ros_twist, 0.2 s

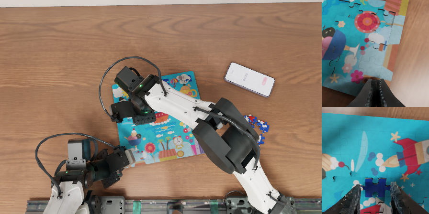R 298 117 28, 2 21 -98, 97 23 7, 33. L 138 157 20, 28 -60 -75, -90 -43 1, 0. Camera 27 30 890, 33 1 -95, 0 -100 -2

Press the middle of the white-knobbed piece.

right_twist: {linear: {x: 0.000, y: 0.000, z: 0.000}, angular: {x: 0.00, y: 0.00, z: 0.00}}
right_gripper: {position: 0.000}
left_twist: {linear: {x: -0.012, y: -0.003, z: -0.004}, angular: {x: -0.02, y: 0.07, z: 0.01}}
left_gripper: {position: 0.000}
